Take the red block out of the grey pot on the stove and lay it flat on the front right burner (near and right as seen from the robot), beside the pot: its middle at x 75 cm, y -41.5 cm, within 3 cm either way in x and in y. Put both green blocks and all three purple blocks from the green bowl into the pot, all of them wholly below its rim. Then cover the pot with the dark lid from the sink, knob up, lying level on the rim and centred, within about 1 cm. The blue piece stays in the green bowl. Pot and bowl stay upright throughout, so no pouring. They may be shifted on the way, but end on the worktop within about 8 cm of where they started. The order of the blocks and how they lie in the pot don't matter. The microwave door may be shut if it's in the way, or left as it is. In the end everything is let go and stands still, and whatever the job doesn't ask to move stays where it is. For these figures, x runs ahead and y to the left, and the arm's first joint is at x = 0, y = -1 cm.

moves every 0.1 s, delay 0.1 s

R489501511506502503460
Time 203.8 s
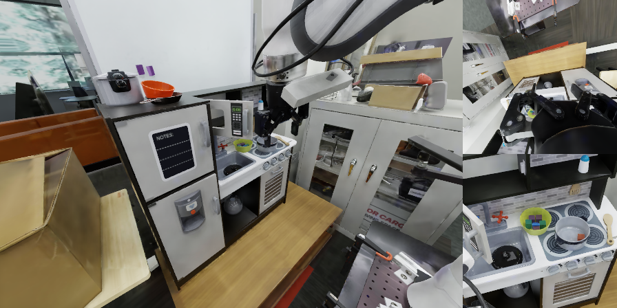C528 R532550355511598517409517462088e621469273

R479502521512504507460
R470503530518506509460
R468505534521508510460
R467505535521508510460
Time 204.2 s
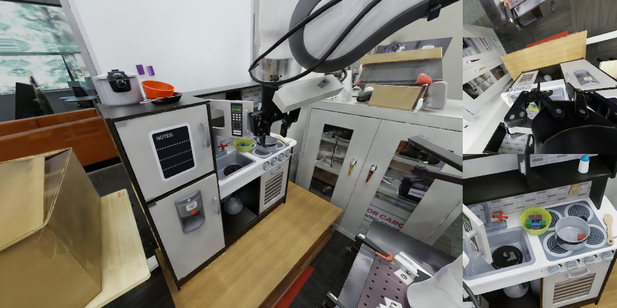C528 R526550361505596528407515466063e620469273

R467505536521508510460
R466504537521508511461
R465504537521508511470
R467504534520508511479
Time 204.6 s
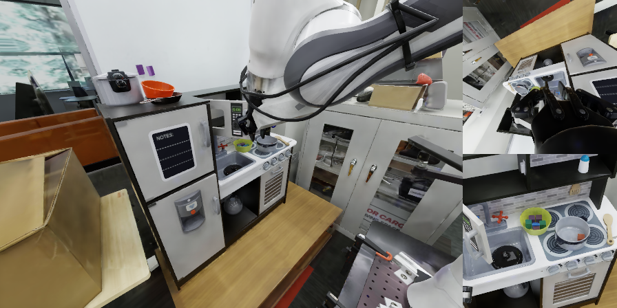C528 R516552371499588548403512477027e615469275

R470503530517507510488
R473502526514505509500
R480499519510504506500
R482497517508503505500
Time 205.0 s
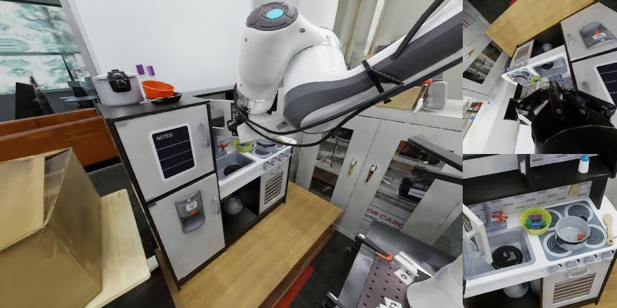C528 R509554380495577564401506485010e609469280

R483495515507503505500
R483495515507502505500
R485496514507502505500
R486497513506502504500
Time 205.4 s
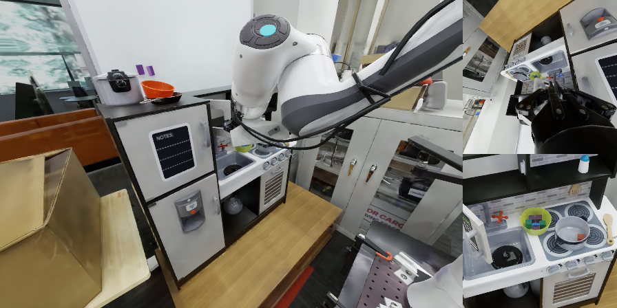C528 R506554383494572569401504488010e607469283

R486498512505502504500
R486497512505501504500
R487497512505501503500
R490497510504501503500
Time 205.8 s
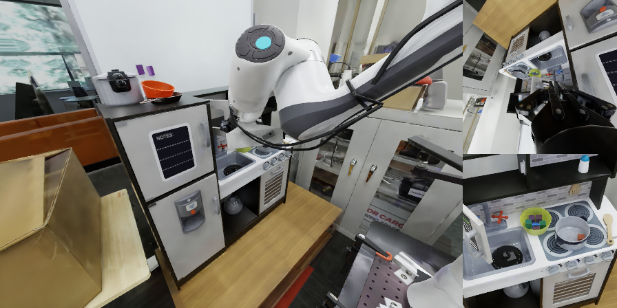C528 R503554385493569572401502489010e606469286

R492497508503501502500
R494496506
R495496505
R496495504
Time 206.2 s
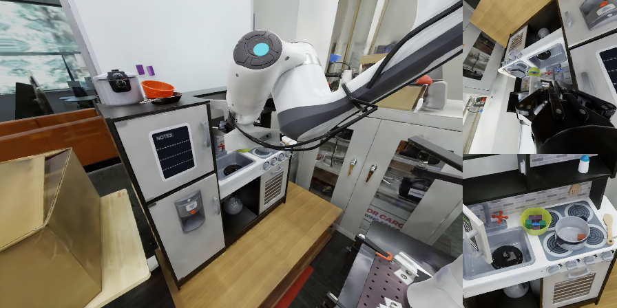C528 R502554386493568573401501490010e605469287

R496496504
R497497504
R498498503
R500499502
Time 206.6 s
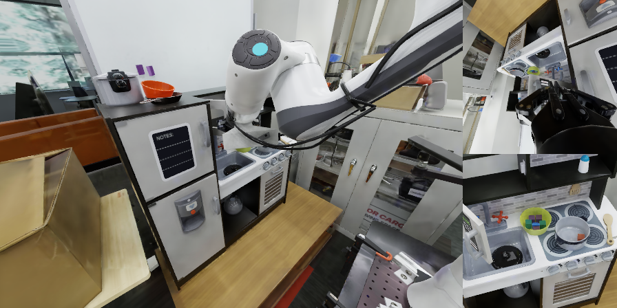C528 R501553387492567574401500490010e605469288

hold
hold
hold
hold
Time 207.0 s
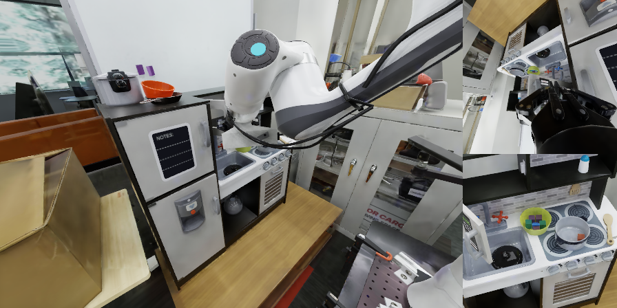C528 R501553387493567574400500490010e604469288

R499498514501500500500
R496496529502500500500
R494495541503500501500
R499498547502499501500
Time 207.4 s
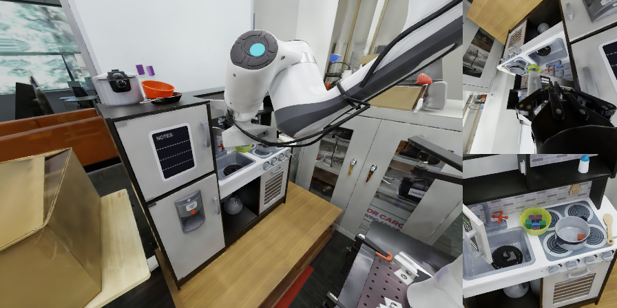C528 R501552391493565576400501490010e604470290

R504501549500498501500
R506503546499497501500
R508502545498494500500
R508501545498492500500
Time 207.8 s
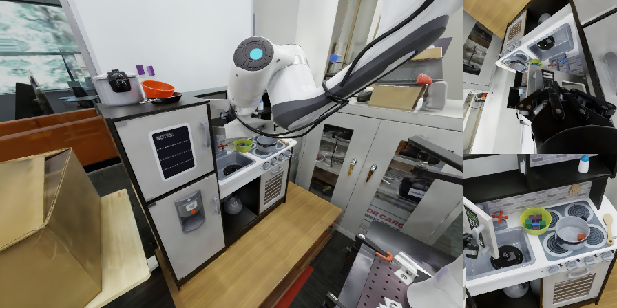C528 R504551407493564577400500491010e602471298

R508501543498491499500
R507501545498489499500
R504501546497488499500
R502501545497487499500
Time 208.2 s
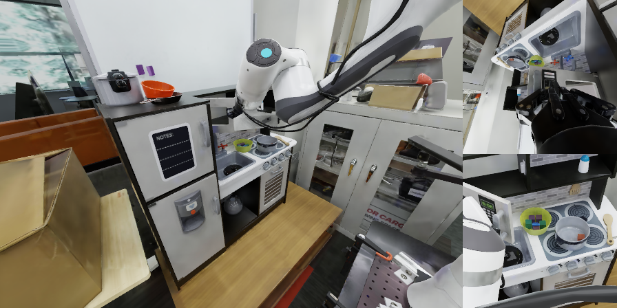C528 R508551420489565575401500485010e603472305

R498501546497487499500
R494501547496486500500
R491501545496487500500
R486500546496486500500
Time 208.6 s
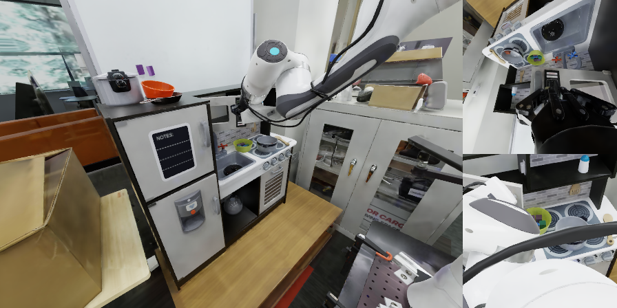C528 R510552432483567573403501476010e603475312

R483500547496486500500
R480500545497487501500
R482499533498489501500
R481499528498491501500
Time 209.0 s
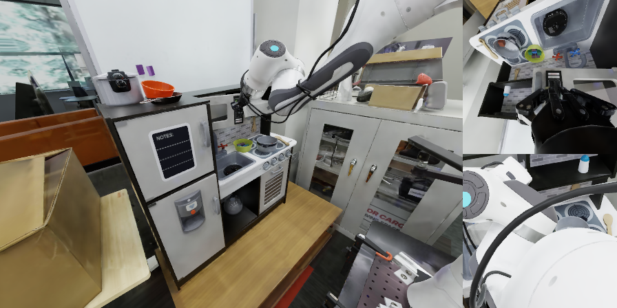C528 R508552446477570568406502466010e602480324

R481498523498491501500
R482497521499492501500
R484497520499493501500
R487498517499494501500
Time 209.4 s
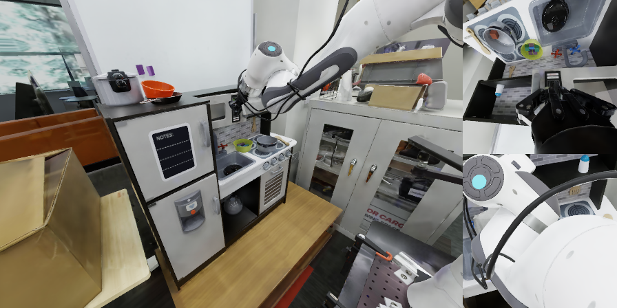C528 R505553451473570566408501461010e602484330

R489498513499495500500
R491497511499496500500
R491497510499497500500
R491497510
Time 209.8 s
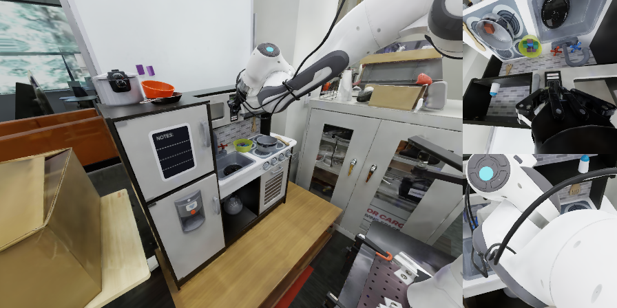C528 R503553455471571565409500459010e601487334

R491497510
R492497508
R493498505
R494498502
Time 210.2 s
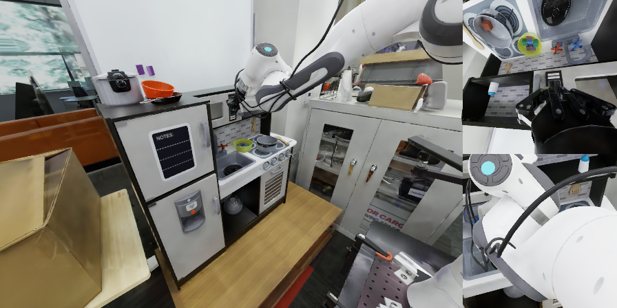C528 R502553458471571564409500459010e601488336

R495498500
R495497499
R495497499
R496498499
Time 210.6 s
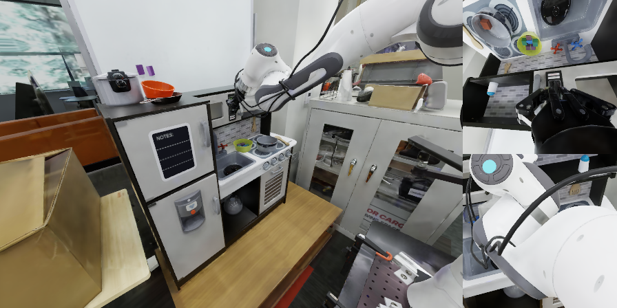C528 R502552459470571564409500458010e601489336

R497499499
hold
hold
hold
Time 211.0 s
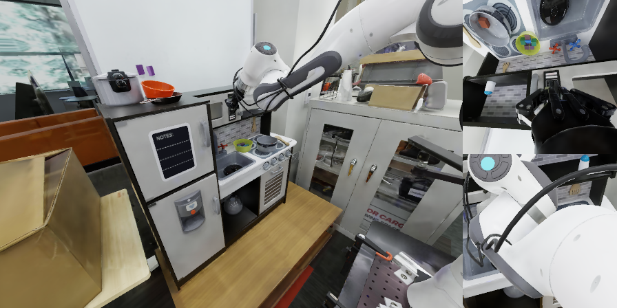C528 R500552458469571563410500457010e600489336

hold
hold
hold
hold
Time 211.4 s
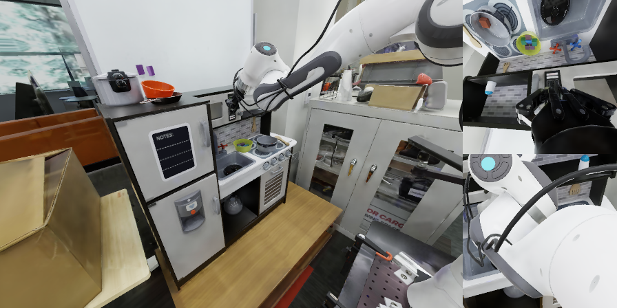C528 R501552459470571563410500457010e600489336

hold
R512503493500501500500
R525507486499503501500
R531509481499504501500
R538512483497511503500
R541514486494518504500
R542517492493522505500
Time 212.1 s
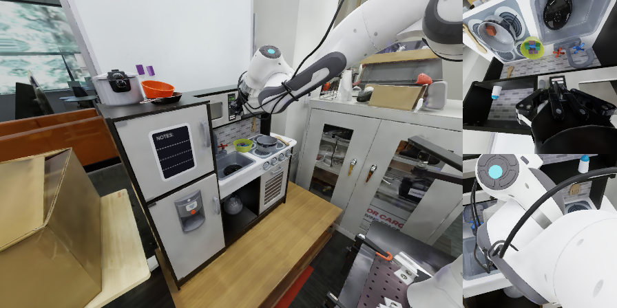C528 R507556458472572563408498461010e601487334

R541520495492525505500
R541521498491526504500
R539522500491527504500
R538521501491527504500
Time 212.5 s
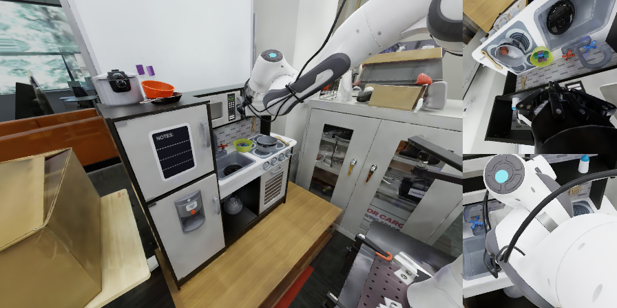C528 R519563459485577562401491487010e602486333

R537520503491527505500
R535520506491527505500
R533520509491527506500
R530522513491527506500
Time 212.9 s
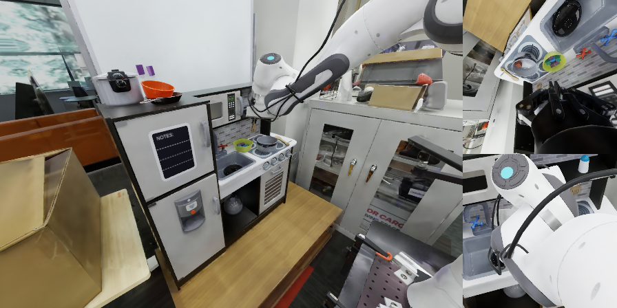C528 R530569460497582557402487513010e601487334

R528523516491527506500
R526524519492528506500
R525524521492528505500
R524524522492528505500
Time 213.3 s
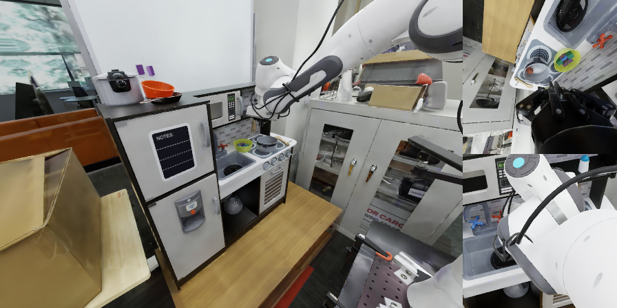C528 R539575465506587549409485539010e600490338

R524524523491527506500
R524524524491527506500
R524524525492528506500
R523524525492528505500
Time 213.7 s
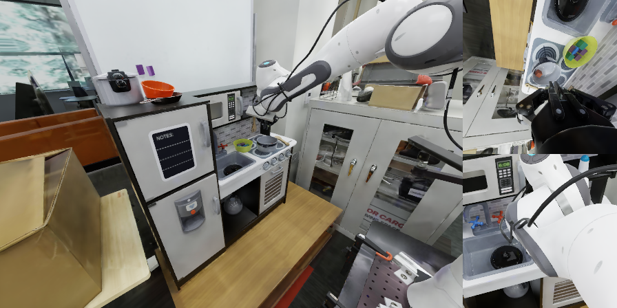C528 R548582470513592537423486562010e598498344

R521525524492528505500
R518526522492527505530
R515525521494524505530
R513523519495521504527
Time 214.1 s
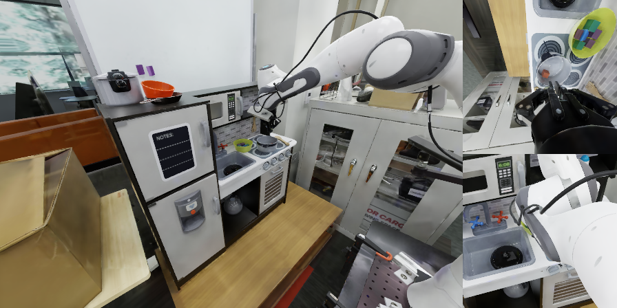C528 R554589475516595525440489579021e596507351

R509516514497516502519
R508513512497514502510
R507511510498513502500
R507510509498512502500
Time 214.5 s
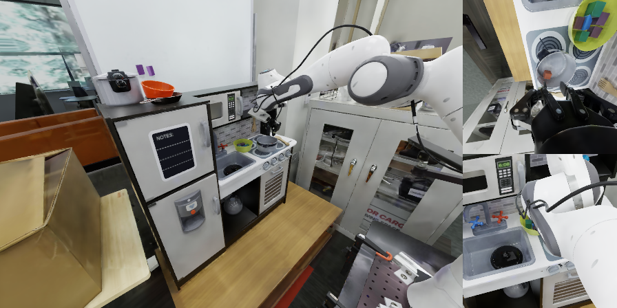C528 R555594477517597520450491586040e595516355

R508510508498512502500
R509510508498511501500
R509510507498511501500
R509510507499511501500
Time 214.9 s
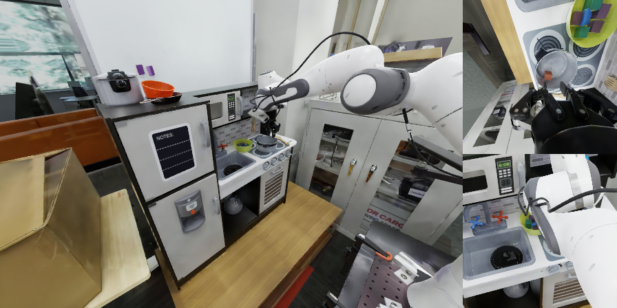C528 R556596478517597516456493589040e594522357

R508509507499510501500
R508506506500508501500
R507503505500507500500
R507501503500506500500
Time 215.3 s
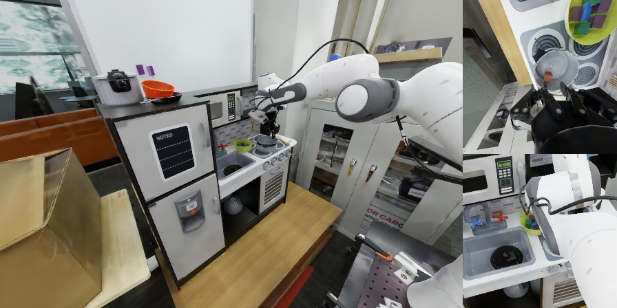C528 R556598479517598514459494591040e593526359

R507500502500506500500
R508500502500505500500
R507501502500504500500
R505501502500503500500
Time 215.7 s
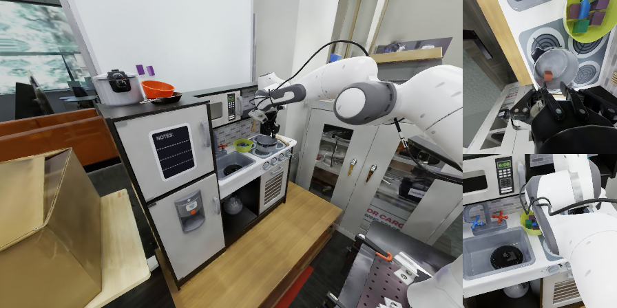C528 R558598480518597514462494592040e592528359

R503502501
R502501500
hold
hold
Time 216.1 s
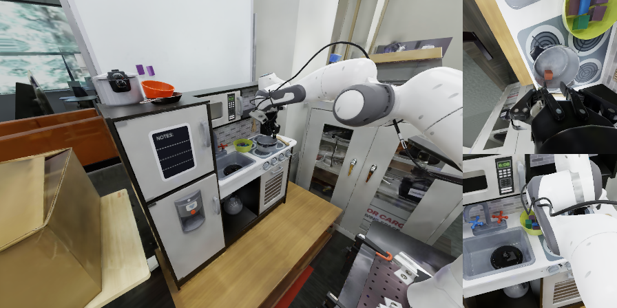C528 R558599480518597514464494593040e592529359

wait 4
R500506501
R501512502
R501519503500500501500
R501523504
R500524506500500502500
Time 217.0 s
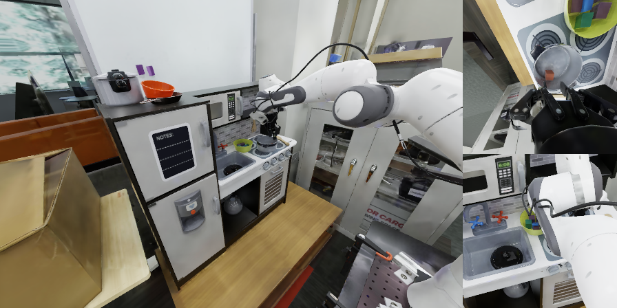C528 R559601480518598513464494593040e593530360

R500523506
R498516506
R498514506
R497512506
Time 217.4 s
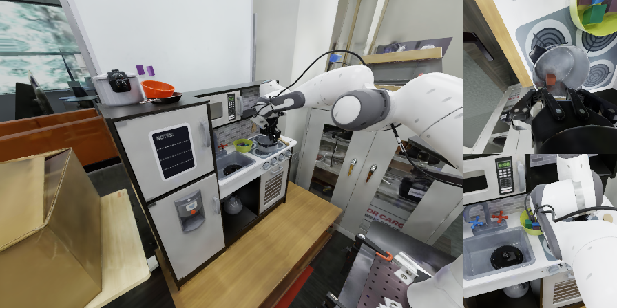C528 R560608480518598511464496593040e593532361

R497510506
R497511505
R497511504
R498509504
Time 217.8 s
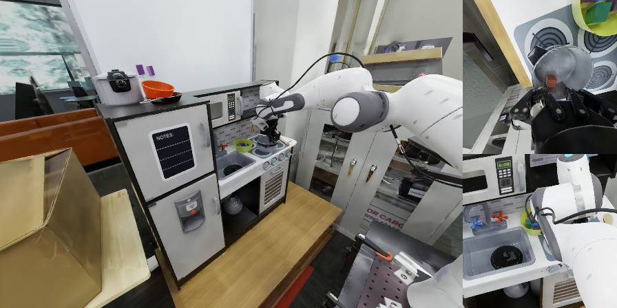C528 R560610480517598512464495593040e593533361

R498510503
R499511502
R499509502
R499507502
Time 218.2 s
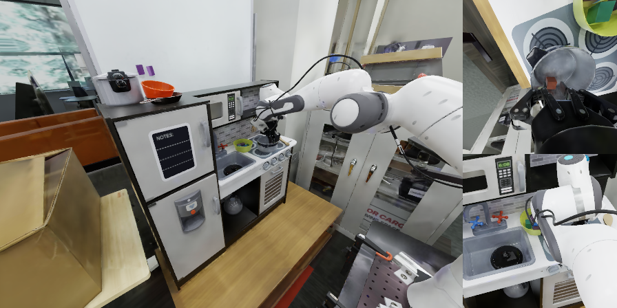C528 R559612480517598512464495593040e593534361

R499505502
R499504502
R499503502
R499503502
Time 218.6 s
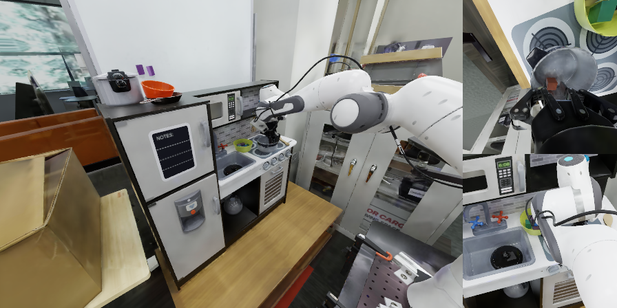C528 R559612480517598512464495593040e593534361

R500503501
R501503500
R501502499
R502501499
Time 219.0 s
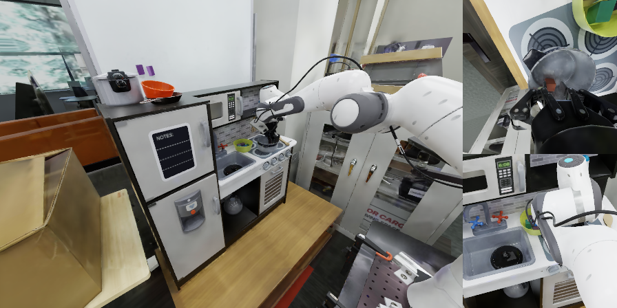C528 R559613481516598513464493593040e593534361

R501499498
R501499498
hold
hold
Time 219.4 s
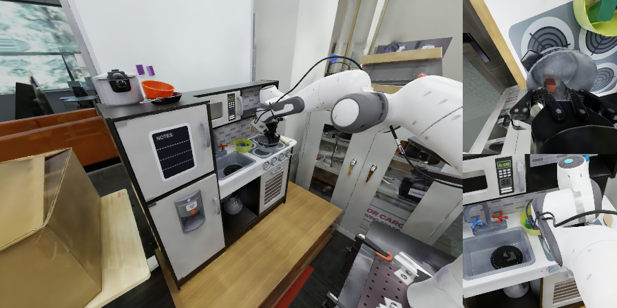C528 R559613481516598513464493593040e593534361

hold
hold
hold
hold
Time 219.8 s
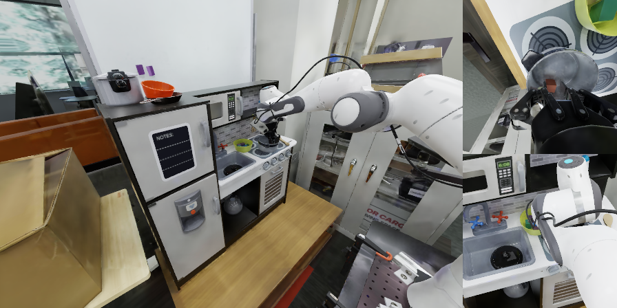C528 R559613481516598513464494593040e593533361

hold
hold
hold
hold
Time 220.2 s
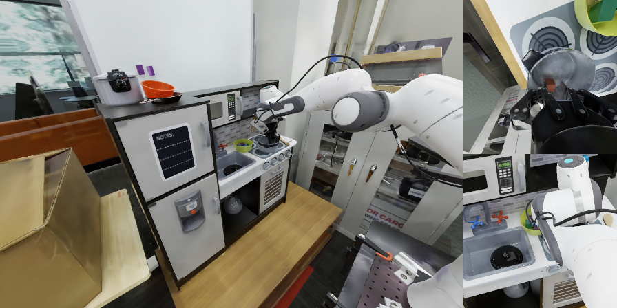C528 R559613481516598513464494593040e593533361

hold
hold
hold
R500500501500500500460
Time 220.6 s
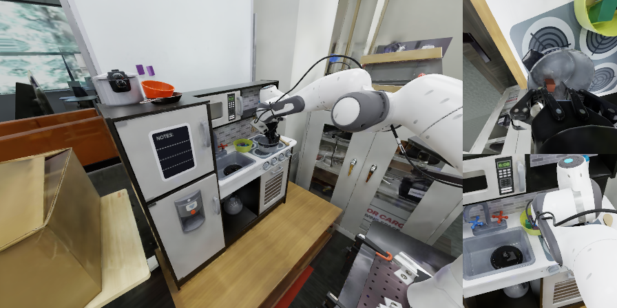C528 R559613481516598513464494593040e593533361

R500500501500500500460
R500500501500500500463
R500500500500500500472
R500500500500500500475
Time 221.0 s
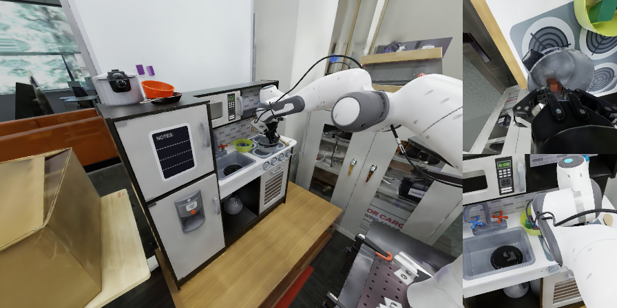C528 R559613481516598513464494593025e593533361

R500500500500500500475
R500500500500500500475
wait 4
R500486498
R501472496
R502452494
R504438491
R510442493499494499490
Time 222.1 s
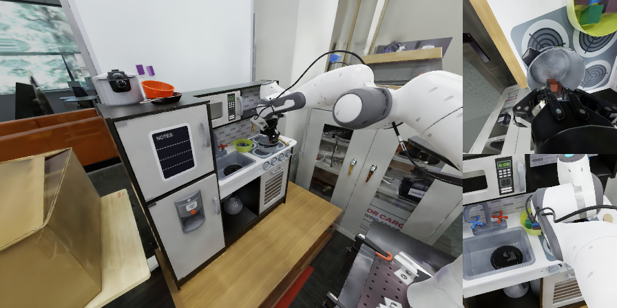C528 R559606481516598515465492593025e594530360

R514453498498488499490
R518474503498481498490
R520490508498476498490
R520500512498473498490
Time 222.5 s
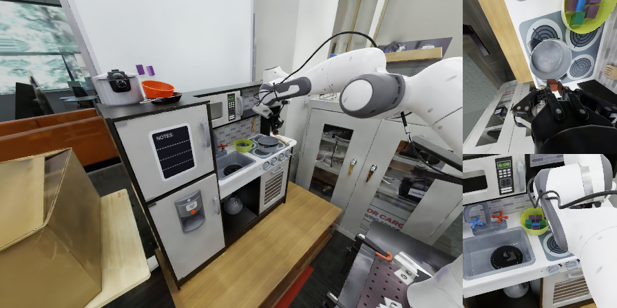C528 R563591482516597517456492589025e596523359

R518502516499471499490
R517501519500470499490
R516500520500470499490
R514503520501469498490
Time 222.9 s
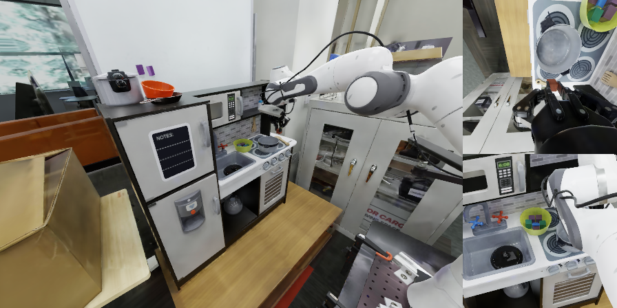C528 R569591486512597519434494575025e600522359

R512507520501469499490
R508522518501477499490
R506534516501485499490
R503534513502491500490
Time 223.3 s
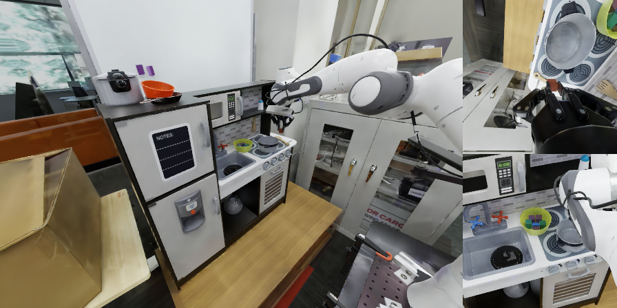C528 R574595490508598520417496555025e603524361

R499533511502494500490
R499528509502496500490
R500524507502497499490
R501520507502497499490
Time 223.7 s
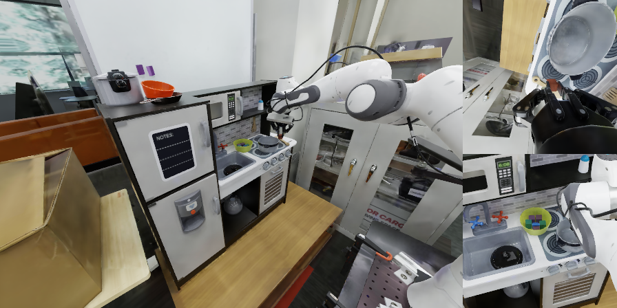C528 R574604491507598521416495554025e604528362

R502517507502497499490
R503513507502497498490
R503511507502497498490
R503510507502497498490
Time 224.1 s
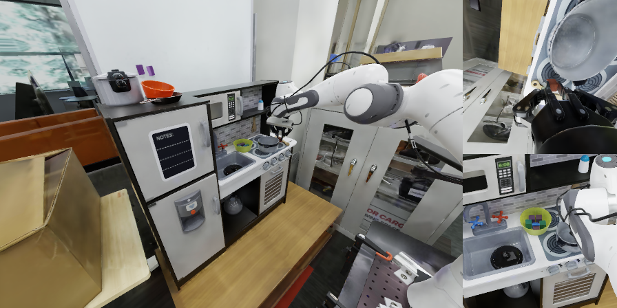C528 R573609491506598520416494553025e604531363

R503509507503497498490
R503510507503497498490
R504511507502497498490
R504508506502498498490
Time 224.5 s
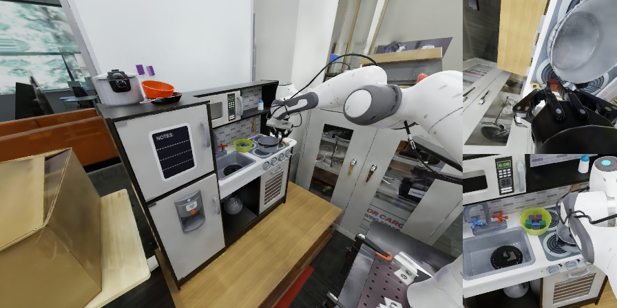C528 R573611491506598521415494553025e604531363

R504505506502498498490
R503503507502498498490
R503501507502498498490
R503501507502498498514
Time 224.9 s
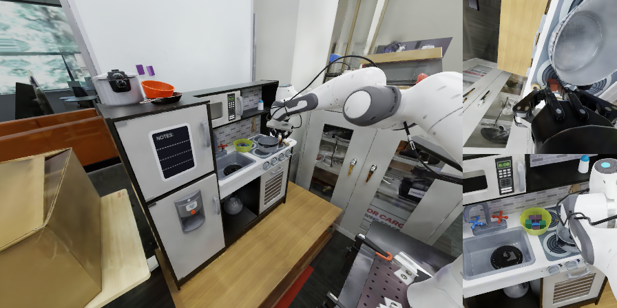C528 R573613491506598520415494553025e604532363

R503501507502498498511
R503501507502498498511
R501501506502498499500
R500501504
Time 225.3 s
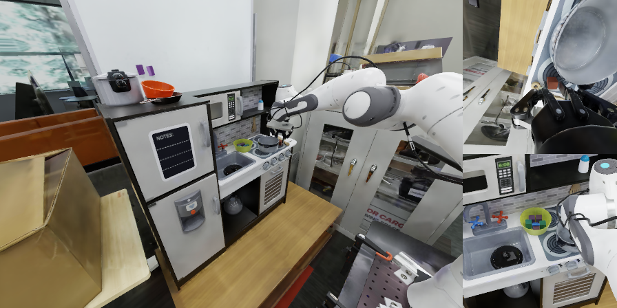C528 R574613492508597522415495552036e604533363

R498500502
hold
hold
hold
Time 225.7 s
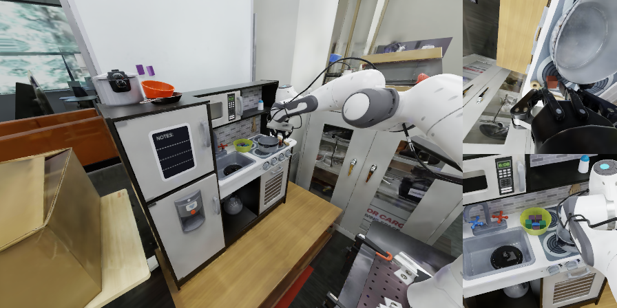C528 R574613493508597523414495551036e604533363

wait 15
R501485497
R501469496
R493450490503498501500
R486437483505497502500
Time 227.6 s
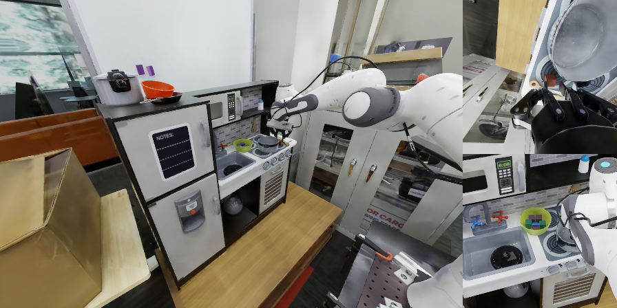C528 R573610494507597524414493551036e604531363

R474450475505496502500
R467468469505496501500
R462487466504498501500
R473499473503500500500
